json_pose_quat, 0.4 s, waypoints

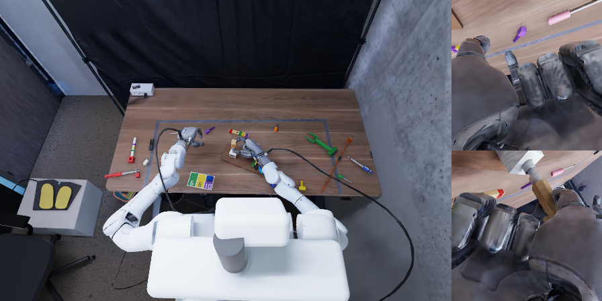R 529 22 105, 20 83 -52, -97 25 2, 19, tips -49 -151 237, -47 -179 238, -25 -147 137, -3 -149 133, 15 -155 126. L 547 193 149, 16 -23 -96, 95 30 8, 27, tips -71 148 226, -71 183 227, -35 153 129, -16 156 127, 5 164 120. Camera -160 41 1321, 48 2 -88, -1 -100 -2
{"right": {"position": [0.529, 0.022, 0.105], "rotation": [0.383, -0.531, 0.690, 0.308], "gripper": 0.019, "thumb": [-0.049, -0.151, 0.237], "index": [-0.047, -0.179, 0.238], "middle": [-0.025, -0.147, 0.137], "ring": [-0.003, -0.149, 0.133], "little": [0.015, -0.155, 0.126]}, "left": {"position": [0.547, 0.193, 0.149], "rotation": [0.134, 0.589, 0.796, -0.046], "gripper": 0.027, "thumb": [-0.071, 0.148, 0.226], "index": [-0.071, 0.183, 0.227], "middle": [-0.035, 0.153, 0.129], "ring": [-0.016, 0.156, 0.127], "little": [0.005, 0.164, 0.120]}}

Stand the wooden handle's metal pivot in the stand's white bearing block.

{"right": {"position": [0.529, 0.022, 0.096], "rotation": [0.382, -0.531, 0.690, 0.309], "gripper": 0.000}, "left": {"rotation": [0.134, 0.589, 0.795, -0.047], "gripper": 0.030, "thumb": [-0.071, 0.149, 0.226]}}
